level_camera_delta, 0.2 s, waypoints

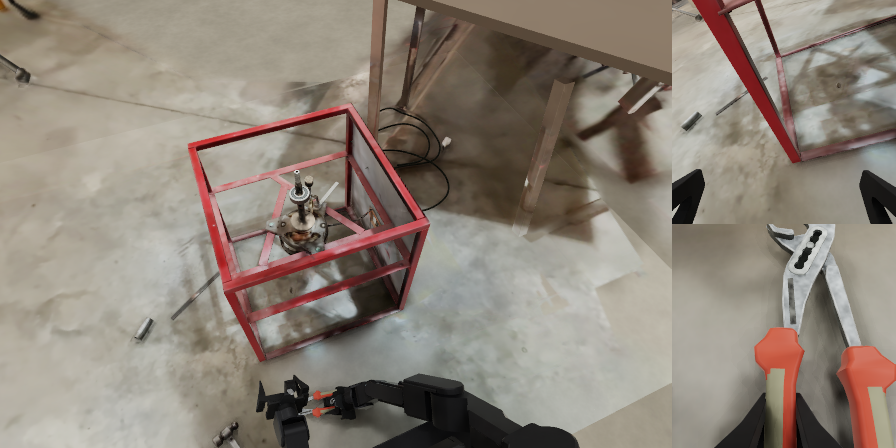R -26 1510 271, -72 67 -14, -19 0 98, 17. L -168 1236 297, -35 36 87, 92 31 24, 99. Camera 1536, 0 82 57, 100 0 0

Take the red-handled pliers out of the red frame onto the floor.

R501507495500500498483 L500500500500500500499
